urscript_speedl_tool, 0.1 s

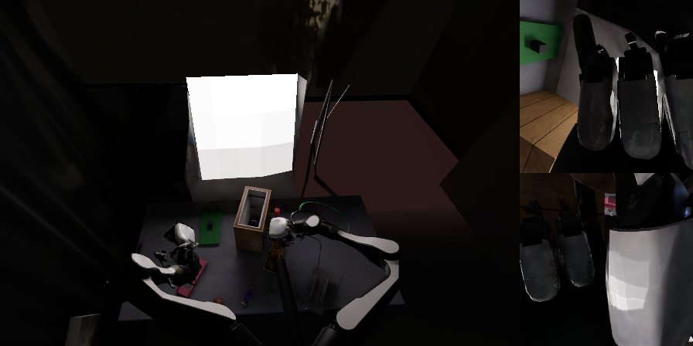R 100 1073 530, -8 97 -21, 94 0 -35, 39, tips 17 102 74, 18 37 80, 19 75 9, 38 72 0, 53 70 -9. L -357 962 464, -35 91 22, 1 -23 97, 64, tips 26 -118 71, 27 -29 75, 21 -77 4, 37 -74 -6, 52 -73 -17. Camera 1165, 1 74 67, 100 -1 0

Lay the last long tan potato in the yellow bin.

speedl(in_tool([-0.007, -0.007, -0.021, 0.02, 0.01, -0.01]), a=5) # right
rq_move(255) # right
set_thumb([0.000, 0.000, 0.000]) # right
set_index([0.000, 0.000, 0.000]) # right
set_middle([0.000, 0.000, 0.000]) # right
set_ring([0.000, 0.000, 0.000]) # right
set_little([0.000, 0.000, 0.000]) # right
speedl(in_tool([0.000, 0.000, 0.000, 0.00, 0.00, 0.00]), a=5) # left
rq_move(90) # left
set_thumb([0.000, 0.000, 0.000]) # left
set_index([0.000, 0.000, 0.000]) # left
set_middle([0.000, 0.000, 0.000]) # left
set_ring([0.000, 0.000, 0.000]) # left
set_little([0.000, 0.000, 0.000]) # left
